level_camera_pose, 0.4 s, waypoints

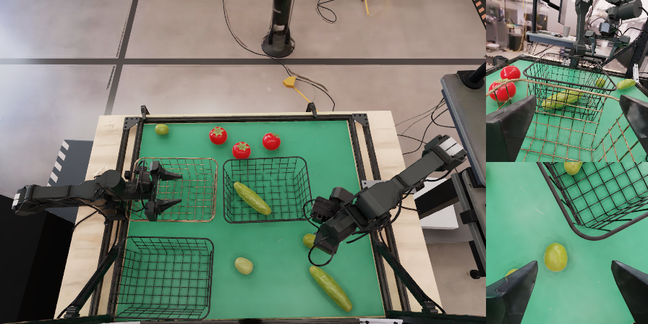R 229 884 213, -29 95 12, 42 2 91, 70. L -209 869 318, 100 7 6, 7 -17 -98, 80. Camera 1033, -1 90 43, 100 1 0
R557721303471595512542502591070 L448717330600507506507483402080

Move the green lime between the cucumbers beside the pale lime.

R561737294466593512530499595071
